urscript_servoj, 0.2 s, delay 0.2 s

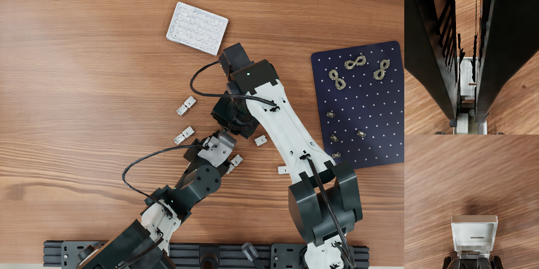R joints 26 132 99 -72 -20 57, 312 -35 28, -37 22 -90, -55 -84 2, 10. L joints -50 111 27 49 -12 -10, 287 -22 15, 69 -45 -57, -54 -84 0, 15. Camera 294 17 894, 0 1 -100, 2 -100 -1
servoj([0.4617, 2.3027, 1.7229, -1.2625, -0.3459, 0.9876]) # right
rq_move(229) # right
servoj([-0.8687, 1.9364, 0.4666, 0.8609, -0.2162, -0.1783]) # left
rq_move(215) # left

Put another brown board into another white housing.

servoj([0.4608, 2.2992, 1.7125, -1.2538, -0.3457, 0.9861]) # right
rq_move(188) # right
servoj([-0.8687, 1.9354, 0.4654, 0.8609, -0.2145, -0.1782]) # left
rq_move(242) # left
